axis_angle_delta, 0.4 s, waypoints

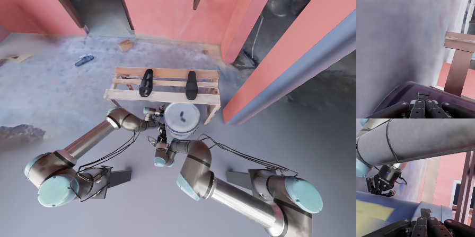R 410 132 286, 98 -1 -22, 22 16 96, 1. L 606 62 48, 2 -90 -43, 29 -41 87, 0. Camera 104 4 1178, 38 1 -92, 1 -100 -1

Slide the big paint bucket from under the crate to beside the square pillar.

right position: -1.3 -2.3 1.6; rotation: 0.13 -0.18 0.98 4.0; gripper: 0.0
left position: -2.0 0.0 0.4; rotation: -0.10 -0.02 0.99 3.6; gripper: 0.0
